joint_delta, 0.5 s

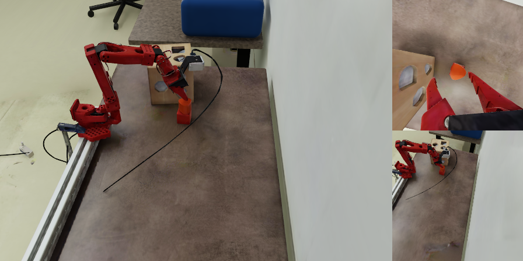R joints -25 -11 28 47 90, 210 101 102, 39 16 -91, 37 -93 -1, 57. Camera 341 -739 728, -8 74 -67, 99 11 -1

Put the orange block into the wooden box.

R510512509483495501
